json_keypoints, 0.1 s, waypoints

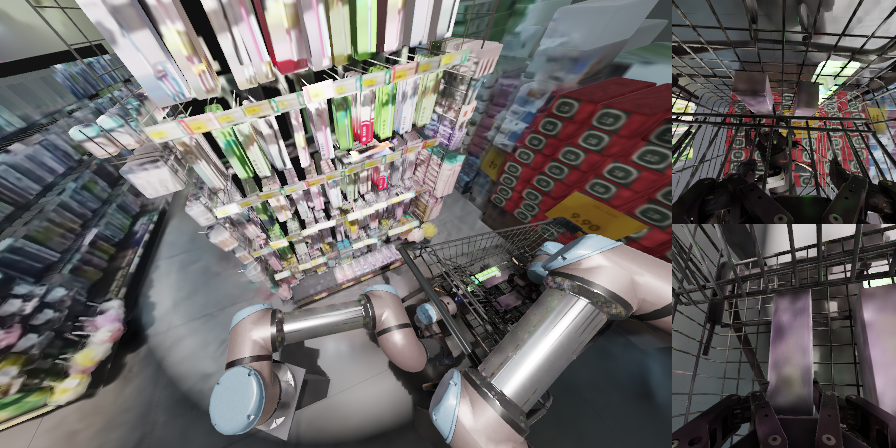R 579 -631 532, -28 0 -96, 82 52 -24, 52. L 537 -441 621, 53 -84 -8, 84 54 0, 88. Camera 106 19 1564, 59 25 -77, 24 -96 -13
{"right": {"points": [612.9, -630.9, 646.9, 549.4, -650.3, 540.7, 608.4, -612.7, 523.0]}, "left": {"points": [473.0, -340.0, 631.1, 582.5, -412.0, 620.9, 491.7, -469.8, 621.3]}}

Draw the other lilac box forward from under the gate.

{"right": {"points": [614.4, -634.2, 647.6, 566.9, -642.7, 536.6, 593.6, -626.0, 528.6]}, "left": {"points": [473.4, -339.7, 631.2, 582.6, -412.3, 621.0, 491.6, -469.6, 621.1]}}
